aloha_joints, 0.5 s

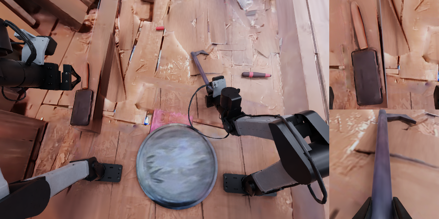R joints 23 105 33 44 4 -2, 403 -155 48, 84 27 -48, 34 -94 7, 20. L joints 13 77 99 -84 6 12, 275 354 311, 46 0 -89, -1 -100 0, 98. Camera 52 8 714, 33 6 -94, 8 -100 -3
[0.223, 1.347, 1.721, -1.473, 0.106, 0.213, 1.00, 0.393, 1.831, 0.569, 0.763, 0.073, -0.037, 0.20]

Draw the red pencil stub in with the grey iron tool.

[0.223, 1.347, 1.721, -1.473, 0.106, 0.213, 1.00, 0.465, 2.034, 0.851, 0.719, -0.007, -0.101, 0.13]
